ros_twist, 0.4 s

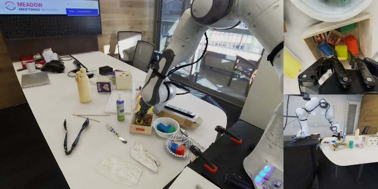R 616 18 60, 22 10 -97, -35 94 2, 29. Camera 12 542 648, 67 -58 -46, -65 -76 2

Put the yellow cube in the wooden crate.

twist: {linear: {x: -0.001, y: 0.001, z: 0.000}, angular: {x: 0.00, y: 0.00, z: 0.00}}
gripper: {position: 0.004}
